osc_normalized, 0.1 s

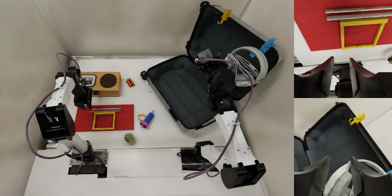R 347 -316 431, 99 -5 14, -14 -68 72, 41. L 254 324 130, 5 -11 -99, 2 -99 11, 31. Camera -180 5 950, 52 -2 -86, -2 -100 2

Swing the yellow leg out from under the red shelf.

[0.021, 0.057, -0.027, 0.018, 0.038, 0.054, 0.02, 0.010, -0.025, -0.066, 0.028, 0.055, -0.016, 0.27]
